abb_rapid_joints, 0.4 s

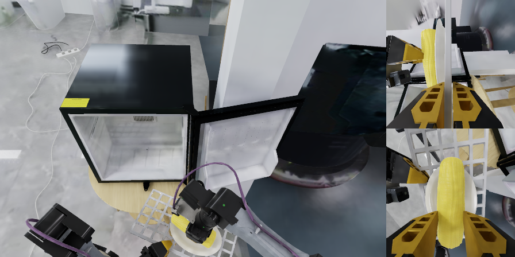R joints 68 113 119 -84 -3 -11, 147 -16 226, 4 22 -97, 98 -18 0, 37. L joints -101 103 22 81 -65 92, 88 57 153, 82 -58 0, 2 2 -100, 8. Camera -114 -39 991, 65 15 -75, 29 -96 6
T_ROB_R: MoveAbsJ [67.9,112.8,119.5,-83.8,-2.9,-11.2], vmax, fine, tool0;
T_ROB_R: g_MoveTo 37.3;
T_ROB_L: MoveAbsJ [-101.0,103.1,22.4,80.5,-65.5,91.5], vmax, fine, tool0;
T_ROB_L: g_MoveTo 8.0;

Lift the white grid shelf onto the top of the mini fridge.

T_ROB_R: MoveAbsJ [68.2,108.5,111.0,-79.1,-2.7,-10.9], vmax, fine, tool0;
T_ROB_R: g_MoveTo 0.0;
T_ROB_L: MoveAbsJ [-101.0,102.9,22.4,80.4,-65.6,91.6], vmax, fine, tool0;
T_ROB_L: g_MoveTo 0.0;
